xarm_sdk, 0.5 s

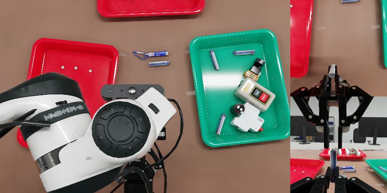R 308 15 109, 100 -1 -1, -1 -100 0, 12. L 312 15 170, 0 0 -100, -1 -100 0, 20. Camera 307 -18 865, 14 2 -99, -2 -100 -2
right.set_servo_cartesian([308.1, 15.2, 109.4, 160.8, -89.3, 18.8])
right.set_gripper_position(117)
left.set_servo_cartesian([312.0, 15.2, 170.3, 179.8, 0.1, -0.6])
left.set_gripper_position(191)

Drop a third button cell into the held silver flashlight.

right.set_servo_cartesian([308.1, 15.2, 109.5, 159.4, -89.3, 20.1])
right.set_gripper_position(3)
left.set_servo_cartesian([320.9, 93.8, 167.4, 179.8, 0.0, -0.7])
left.set_gripper_position(187)
